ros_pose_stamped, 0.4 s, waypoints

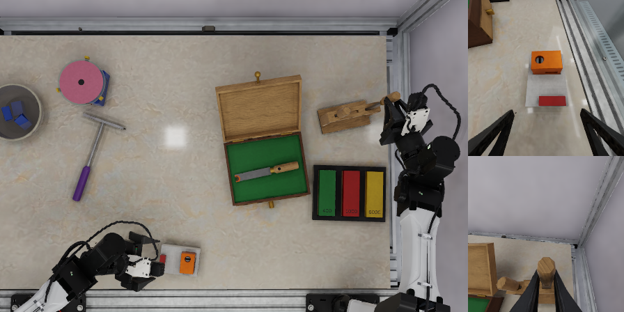R 527 -463 231, 91 23 -34, 21 -97 -10, 20. L 137 109 61, -8 -70 -71, -99 11 0, 95. Camera 355 -94 1230, 5 -1 -100, 0 -100 1
right_pose: {position: {x: 0.5271, y: -0.4630, z: 0.2310}, orientation: {x: -0.816, y: -0.058, z: -0.566, w: 0.102}}
right_gripper: {position: 0.0197}
left_pose: {position: {x: 0.1365, y: 0.1091, z: 0.0610}, orientation: {x: 0.617, y: -0.690, z: 0.251, w: 0.283}}
left_gripper: {position: 0.0948}

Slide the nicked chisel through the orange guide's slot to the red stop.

right_pose: {position: {x: 0.5265, y: -0.4637, z: 0.2317}, orientation: {x: -0.816, y: -0.053, z: -0.566, w: 0.106}}
right_gripper: {position: 0.0000}
left_pose: {position: {x: 0.1356, y: 0.1099, z: 0.0618}, orientation: {x: 0.617, y: -0.691, z: 0.251, w: 0.282}}
left_gripper: {position: 0.0960}
